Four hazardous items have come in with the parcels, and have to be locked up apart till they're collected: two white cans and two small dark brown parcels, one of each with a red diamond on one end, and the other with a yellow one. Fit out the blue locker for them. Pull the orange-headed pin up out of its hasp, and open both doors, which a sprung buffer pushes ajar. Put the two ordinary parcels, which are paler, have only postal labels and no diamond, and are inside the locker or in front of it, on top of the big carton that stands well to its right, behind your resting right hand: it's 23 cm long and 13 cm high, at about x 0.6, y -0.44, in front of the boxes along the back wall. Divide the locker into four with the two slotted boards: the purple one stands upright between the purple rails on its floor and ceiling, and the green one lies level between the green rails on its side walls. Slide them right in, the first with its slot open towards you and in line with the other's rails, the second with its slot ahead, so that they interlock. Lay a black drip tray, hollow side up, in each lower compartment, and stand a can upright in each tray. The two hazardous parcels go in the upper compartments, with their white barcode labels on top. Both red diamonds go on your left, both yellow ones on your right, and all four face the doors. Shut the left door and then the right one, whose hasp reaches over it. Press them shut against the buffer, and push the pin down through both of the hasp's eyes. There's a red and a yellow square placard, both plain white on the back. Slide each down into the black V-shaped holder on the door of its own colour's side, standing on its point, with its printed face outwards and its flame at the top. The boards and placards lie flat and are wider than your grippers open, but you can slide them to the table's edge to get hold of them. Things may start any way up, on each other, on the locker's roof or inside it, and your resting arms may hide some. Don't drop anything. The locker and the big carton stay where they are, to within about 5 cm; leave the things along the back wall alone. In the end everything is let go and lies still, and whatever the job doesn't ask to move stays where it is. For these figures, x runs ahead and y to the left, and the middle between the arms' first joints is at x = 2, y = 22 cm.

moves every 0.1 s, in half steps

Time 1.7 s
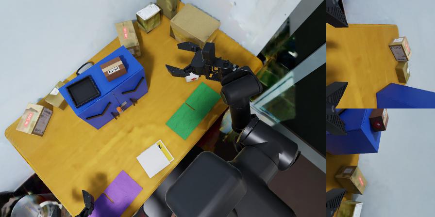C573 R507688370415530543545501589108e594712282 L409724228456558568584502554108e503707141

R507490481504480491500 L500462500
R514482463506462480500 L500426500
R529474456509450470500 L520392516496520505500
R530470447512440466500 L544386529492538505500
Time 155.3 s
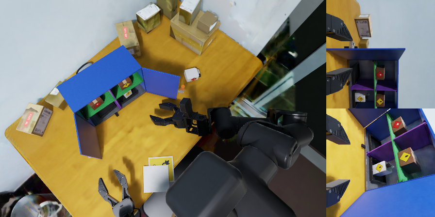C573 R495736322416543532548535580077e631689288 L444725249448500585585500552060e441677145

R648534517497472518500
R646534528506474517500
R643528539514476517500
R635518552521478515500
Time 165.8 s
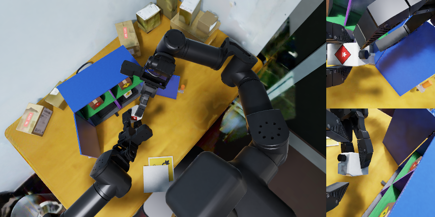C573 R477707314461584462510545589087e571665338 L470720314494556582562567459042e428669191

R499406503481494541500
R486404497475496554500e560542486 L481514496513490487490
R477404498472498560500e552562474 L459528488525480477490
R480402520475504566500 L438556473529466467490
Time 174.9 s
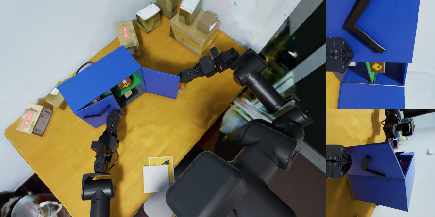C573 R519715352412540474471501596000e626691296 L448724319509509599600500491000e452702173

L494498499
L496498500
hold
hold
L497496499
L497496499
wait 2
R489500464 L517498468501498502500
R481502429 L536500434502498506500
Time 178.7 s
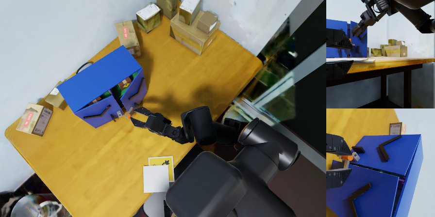C573 R471717311424549543542487590032e592713281 L508749219495500600500600500024e484674114

R500532474485530529508
R501530476485524524500
R500518486491514513500
R501514487
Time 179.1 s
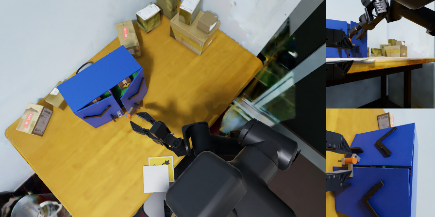C573 R471721308425542551556500583037e600712273 L508749219495500600500600500024e484674114

hold
hold
hold
R482510509500500500496
R465520520
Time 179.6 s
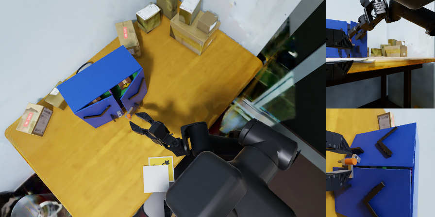C573 R469723308425542551556500583036e599712273 L508749219495500600500600500024e484674114

R455522526500500500493
R456518528500502500494
R473508517501502502466e476502522
R488500508499500503468e493500519
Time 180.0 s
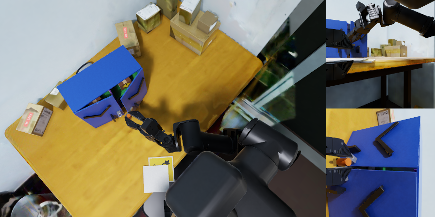C573 R462726312425542551557500582019e593714275 L508749219495500600500600500024e484674114

R498500501500498500479
R500500500500500500484
R500500500500500500484
R498500501500500500484
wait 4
R498486501
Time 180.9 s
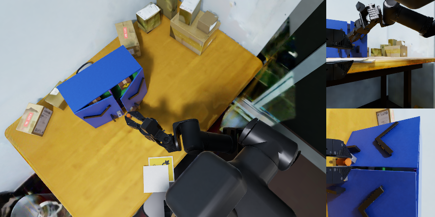C573 R462726312425542551556500583017e592714276 L508749219495500600500600500024e484674114

R496470500
R495458503
R495456503e480500520
R492472505e484498527
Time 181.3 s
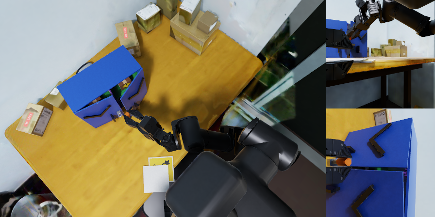C573 R462719313425543551557500582017e589714278 L508749219495500600500600500024e484674114

R484486508
R467498519
R450500529
R449498535
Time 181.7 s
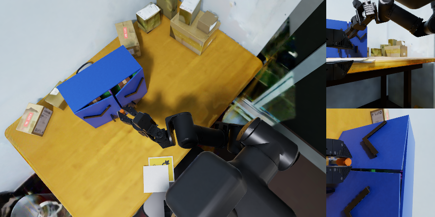C573 R455719317425542551556500583017e582714281 L508749219495500600500600500024e484674114

R457496532e459492540
R464496530e469490544
R466494529
R480496517
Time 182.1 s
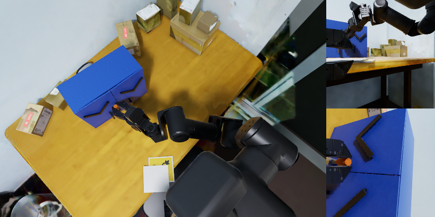C573 R448719322425543551556500583017e576713287 L508749219495500600500600500024e484674114

R493496507
R499496503
R501496502
hold
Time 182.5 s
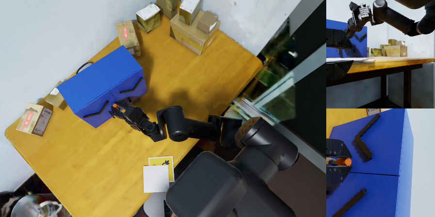C573 R448719322425542551556500583017e576713287 L508749219495500600500600500024e484674114

hold
hold
R500508500
R500518500
R502518499
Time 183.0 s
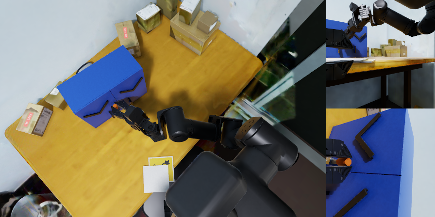C573 R447720322425542551556500583017e576713288 L508749219495500600500600500024e484674114

R502510499e505498511
Re502496511
hold
hold
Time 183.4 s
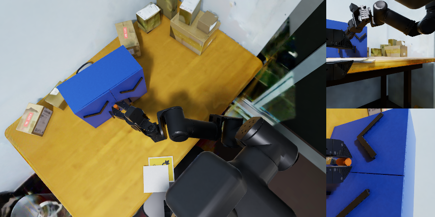C573 R448721322425542551556500583017e577712289 L508749219495500600500600500024e484674114

R498508501
R498518501
R500524500
R502526499
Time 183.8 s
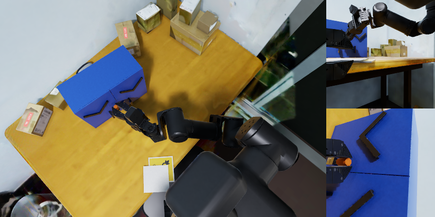C573 R447724323425542551556500583017e578712289 L508749219495500600500600500024e484674114

R502516499e507496515
R502508499e504496514
hold
hold
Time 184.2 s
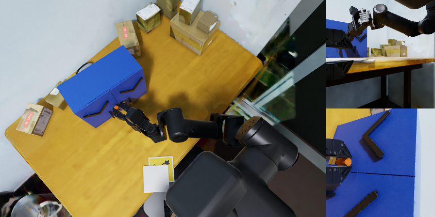C573 R448725322425542551556500583017e579712290 L508749219495500600500600500024e485674115

hold
R500500500500500500520 L500506507
R500500500500500500520 L497514514
R519488488500500500517 L496522524
R538478474500500500507 L495528529
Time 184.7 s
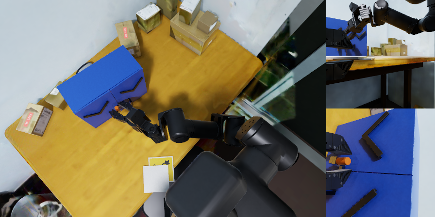C573 R450723321425542551557500582034e580712290 L508752222495500600501600500024e486677116

R543478468 L495516541
R540482470e533496503 L493506549
R523490483e520496509 L496498553
R506498491 L496496553
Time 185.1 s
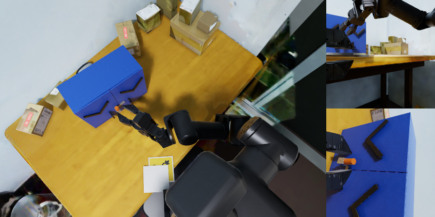C573 R456720317425542551557500582035e585712290 L508754231495501600500600499024e488682118

R501502497 L497496533503500501476
L498496511503498501476
L500500500500500500483
hold
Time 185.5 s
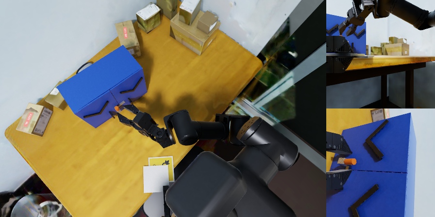C573 R456720317425542551556500583035e586711291 L507753234495500600500600500005e489683119

hold
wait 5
R512482500497480499500 L497468502
R523464499496462500500 L495438503502502496496
R538440519495454503500 L475428523508514476496
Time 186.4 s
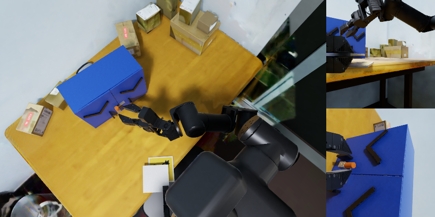C573 R458716314416544533539505592035e593706299 L507746235497500600506600501005e484680118

R541436516491446501500 L455438541513524456496
R543432527495448503495 L430432568514530451496
R542434528497450507495 L424428582512532445496
R539444520498450508495e562422548 L418424590507528448496
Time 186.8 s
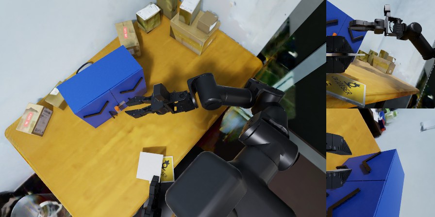C573 R466703314409541493497512599031e608690315 L495733248515491598547589501005e466681125

R537450521499450510500e546434535 L415428594499524451496
R536452520503452512500 L421424595494522454496
R536454520506454513500 L424424596491520456496
R535456513508450512500 L425422591486518456496
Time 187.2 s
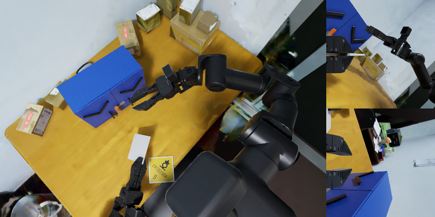C573 R474693314415533458459509591029e613679322 L480718267527490596575565486005e456687137

R535452513510448512500 L427422587482518457496
R529456515509456511495 L430420576479522456496
R521464515508466509495 L430418566478524455496
R509480511505482504500 L434416549479528452496e465496541
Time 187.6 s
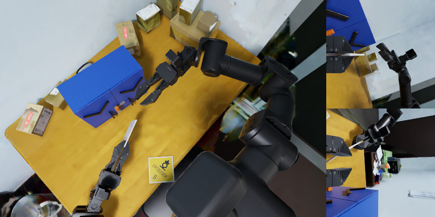C573 R480685315429530437434501575026e609675327 L465703281540494591588531463005e448687146

R498492508 L440416536478532450496e468496542
L450424529483526459496
L461432527488522467496
L482464516495512484496
